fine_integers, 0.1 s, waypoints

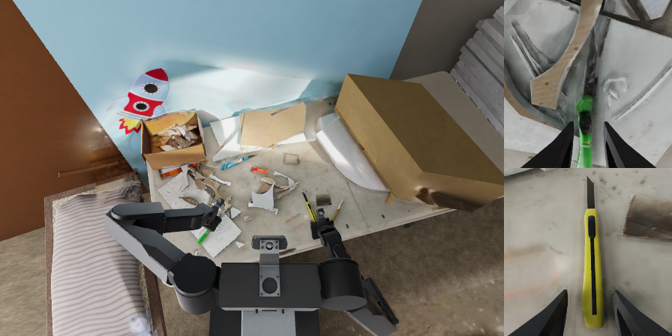R 335 -231 16, 68 20 -71, 28 -96 0, 42. L 303 244 46, 0 0 -100, -53 -85 0, 27. Camera -110 25 1355, 47 3 -88, 2 -100 -2
33525,-23052,1584,-27796,-3995,-11463,4152,30289,24445,4582,30197,-8602,-10,2682

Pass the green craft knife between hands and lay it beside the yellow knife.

33837,-22901,5948,-27083,-4005,-12761,4246,30608,24722,3126,30331,-8470,34,2760
